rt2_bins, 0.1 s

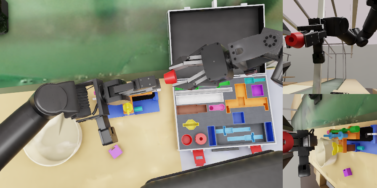R 307 -66 291, 1 84 -54, -100 4 3, 35. L 309 -7 257, 0 -96 27, 0 -27 -96, 43. Camera 190 50 904, 15 -3 -99, -22 -98 0

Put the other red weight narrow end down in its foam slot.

0 129 127 134 127 127 128 255 128 130 127 128 128 128 155
